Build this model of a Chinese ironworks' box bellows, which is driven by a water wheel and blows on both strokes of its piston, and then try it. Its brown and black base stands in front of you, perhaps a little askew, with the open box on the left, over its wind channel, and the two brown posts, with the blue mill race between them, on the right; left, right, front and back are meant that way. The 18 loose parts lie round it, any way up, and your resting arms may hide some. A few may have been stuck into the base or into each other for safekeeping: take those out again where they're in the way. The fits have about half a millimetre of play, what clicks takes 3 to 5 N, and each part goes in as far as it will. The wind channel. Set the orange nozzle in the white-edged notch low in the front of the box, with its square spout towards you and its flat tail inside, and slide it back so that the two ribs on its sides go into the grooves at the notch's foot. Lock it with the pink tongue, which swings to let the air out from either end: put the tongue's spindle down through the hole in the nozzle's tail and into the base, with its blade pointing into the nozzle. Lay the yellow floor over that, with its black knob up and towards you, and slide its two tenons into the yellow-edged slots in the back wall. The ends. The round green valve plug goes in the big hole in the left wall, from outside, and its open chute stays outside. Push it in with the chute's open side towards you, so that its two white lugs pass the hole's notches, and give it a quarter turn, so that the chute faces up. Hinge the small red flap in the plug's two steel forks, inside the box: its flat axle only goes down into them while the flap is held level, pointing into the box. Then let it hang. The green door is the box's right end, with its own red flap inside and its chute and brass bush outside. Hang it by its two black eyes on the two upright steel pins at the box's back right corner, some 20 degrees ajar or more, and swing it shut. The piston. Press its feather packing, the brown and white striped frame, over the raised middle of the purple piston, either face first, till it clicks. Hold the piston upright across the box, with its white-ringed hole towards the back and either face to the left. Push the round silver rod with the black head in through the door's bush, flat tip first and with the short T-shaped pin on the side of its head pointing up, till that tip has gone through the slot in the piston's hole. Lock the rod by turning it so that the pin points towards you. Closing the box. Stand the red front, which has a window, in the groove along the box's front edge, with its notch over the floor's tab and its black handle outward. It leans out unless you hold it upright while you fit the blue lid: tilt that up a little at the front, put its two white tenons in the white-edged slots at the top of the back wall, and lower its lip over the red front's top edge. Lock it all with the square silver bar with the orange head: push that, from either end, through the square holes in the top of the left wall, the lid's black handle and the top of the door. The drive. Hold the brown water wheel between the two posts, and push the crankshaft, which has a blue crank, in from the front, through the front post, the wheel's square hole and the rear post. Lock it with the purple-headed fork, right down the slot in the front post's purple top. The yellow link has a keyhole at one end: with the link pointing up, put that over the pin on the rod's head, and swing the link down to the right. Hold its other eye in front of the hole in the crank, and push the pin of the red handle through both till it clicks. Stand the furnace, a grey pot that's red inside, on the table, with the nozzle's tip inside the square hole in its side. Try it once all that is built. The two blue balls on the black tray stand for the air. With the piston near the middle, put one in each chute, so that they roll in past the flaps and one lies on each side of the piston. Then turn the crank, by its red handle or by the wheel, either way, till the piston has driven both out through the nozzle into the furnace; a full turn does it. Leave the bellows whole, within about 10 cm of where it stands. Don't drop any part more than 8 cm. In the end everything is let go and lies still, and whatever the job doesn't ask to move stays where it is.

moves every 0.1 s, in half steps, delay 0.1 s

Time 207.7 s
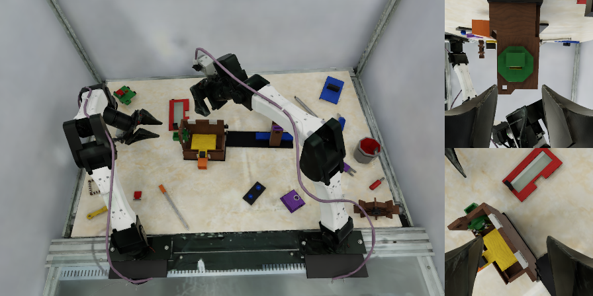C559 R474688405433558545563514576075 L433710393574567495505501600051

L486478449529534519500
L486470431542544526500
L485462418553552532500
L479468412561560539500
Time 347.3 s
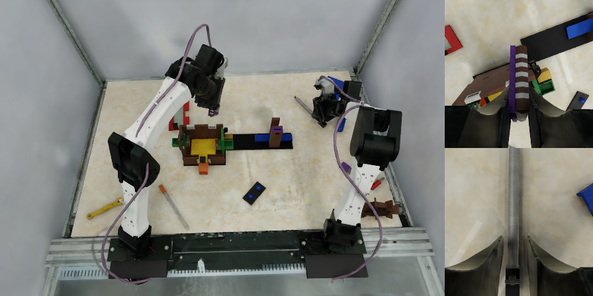C559 R583737428460564566585498553028 L486686400525585547593492465016

R494508505
R495506507
R495506507
R494506505
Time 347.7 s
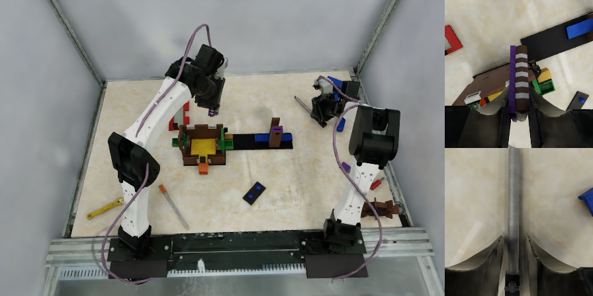C559 R583737429460564566585498553028 L486686400525585547593492465016

R495506503
R496504500
hold
hold
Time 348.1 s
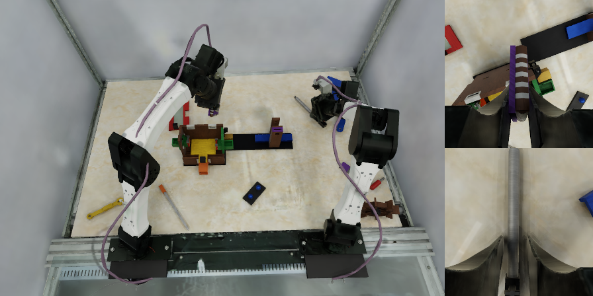C559 R582738429461564566585498552028 L486686400525585547593492465016

hold
hold
hold
hold
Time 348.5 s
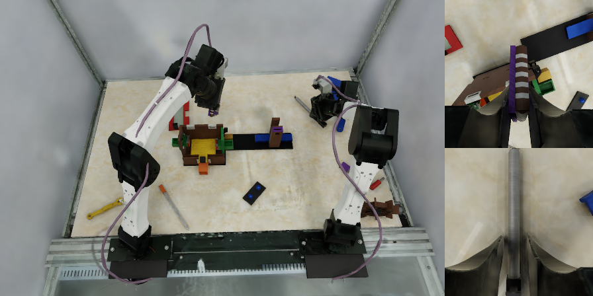C559 R582738430461564566586499552028 L486686400525585547593492465016

hold
R499502498500500500495
R498502496500500500495
hold
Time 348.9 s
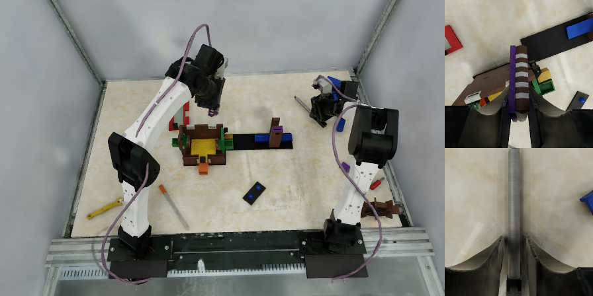C559 R582738430461564566586499551023 L486686400525585547593492465016

R498502496
R499504494498500501493
R499504494497500499493
R499504494497500499495
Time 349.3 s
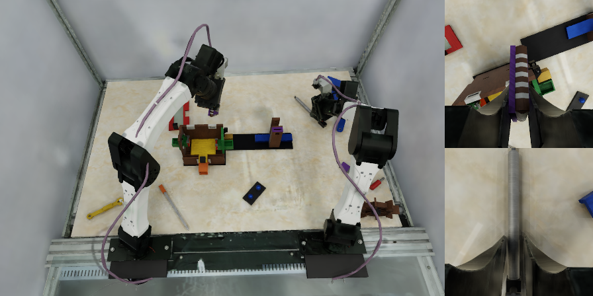C559 R582738430461563567586499551017 L486686400525585547593492465016

R499504494
R499502494
R499502494
R500502496498498501493
R500500496500498500493
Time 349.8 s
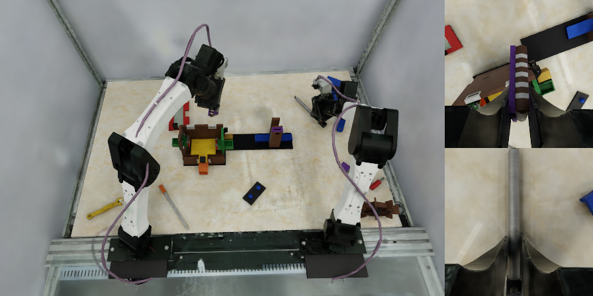C559 R582738430461564566586499551014 L486686400525585547593492465016

R498500496500498500495
hold
hold
hold
R499500498498500501488
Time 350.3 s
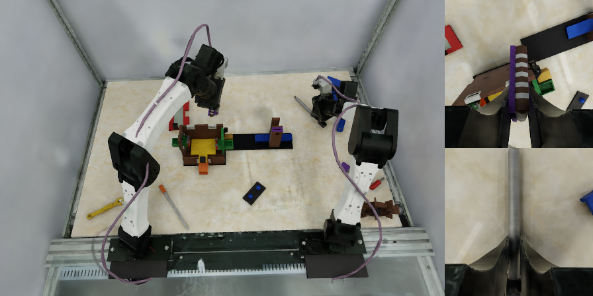C559 R582738430461564566586499551013 L486686400525585547593492465016

hold
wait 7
R498480496
R498458496
R496426497500498500490
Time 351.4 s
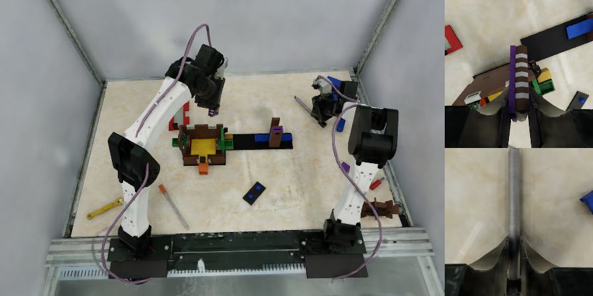C559 R582738429461564566586500551013 L486686400525585547593492465016

R494396501
R474360497514490493490
R454328496527482487490
R424322477540470481490
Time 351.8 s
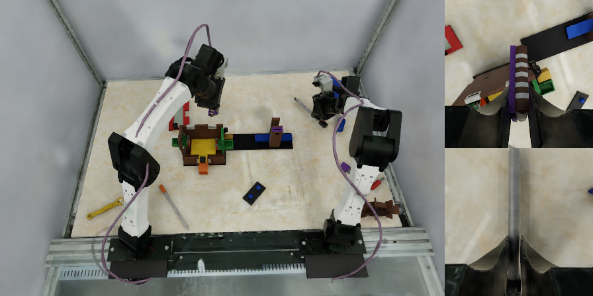C559 R579729424459568561584503554013 L486686400525585547593492465016

R407332461544464476490
R400370437545458474490
R401402421544456472490
R408430412549454472490
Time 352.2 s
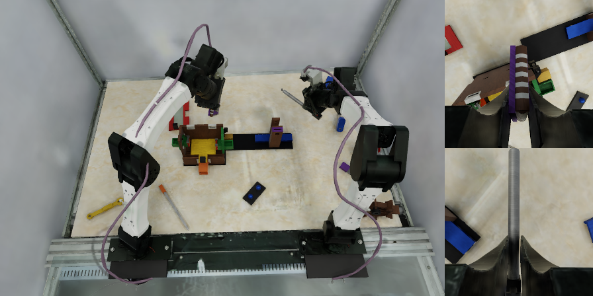C559 R561708414451561562570486570013 L486686400525585547593492465016

R410438408555454471490
R417446412564452471490
R420448419572452474490
R428460426575452477490
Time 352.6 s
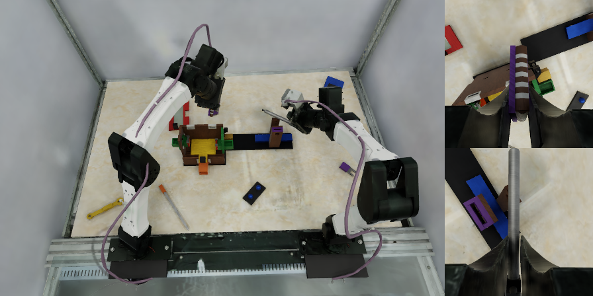C559 R545707389440557556543464583013 L486686400525585547593492465016

R434472428578452477490
R440486431582452480490
R442496432585450483490
R457494457579458488490
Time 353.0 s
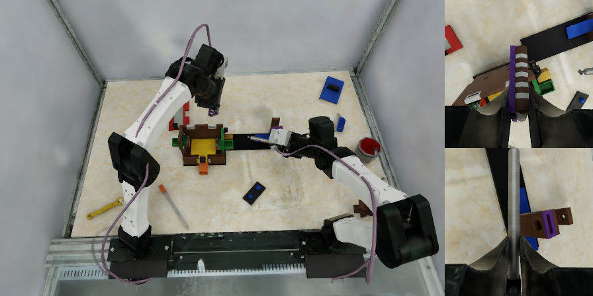C559 R536713372431551551518444581013 L486686400525585547593492465016

R464486482573466493490
R470468512564476500490
R472462525557480503490
R477456540550484507490
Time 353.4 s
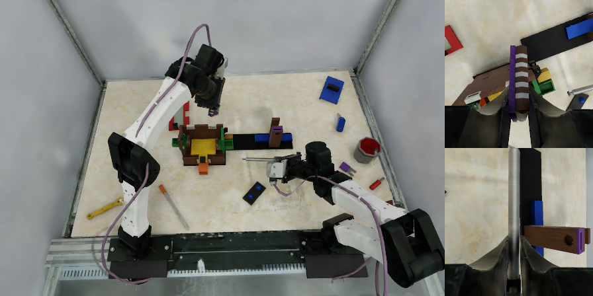C559 R534720366427546550503429570013 L486686400525585547593492465016

R480460550542486508490
R483462562533490508490
R488462571531494509490
R491452582529496510490
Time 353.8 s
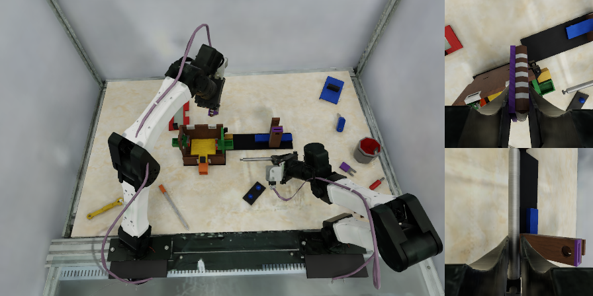C559 R532724369424545548499426567013 L486686400525585547593492465016

R488436593532496511490
R488424597534496510490
R487426591532496511490
R488436571529496508490
